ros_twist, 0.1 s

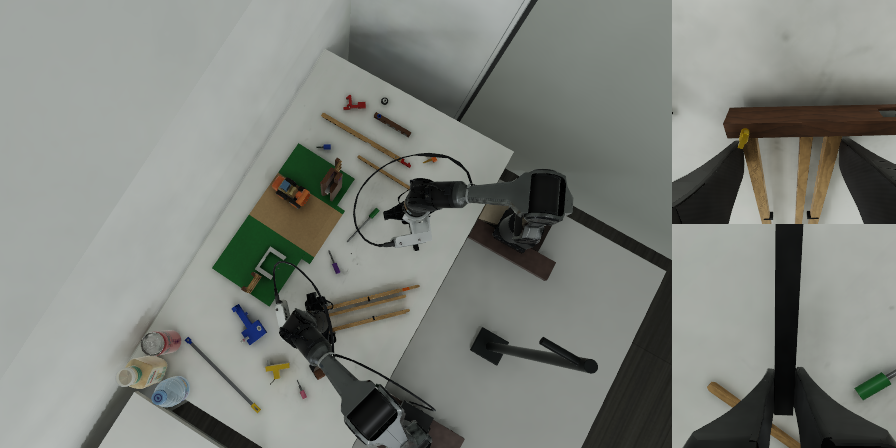R 254 -187 60, -1 1 -100, 76 64 0, 12. L 305 151 30, -20 -19 -96, 69 -72 0, 65. Camera 291 131 1440, 8 -14 -99, -86 -50 0

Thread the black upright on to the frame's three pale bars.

right_twist: {linear: {x: -0.089, y: 0.122, z: 0.012}, angular: {x: -0.01, y: -0.04, z: 0.06}}
right_gripper: {position: 0.000}
left_twist: {linear: {x: 0.010, y: -0.001, z: 0.016}, angular: {x: 0.00, y: -0.12, z: -0.06}}
left_gripper: {position: 0.025}
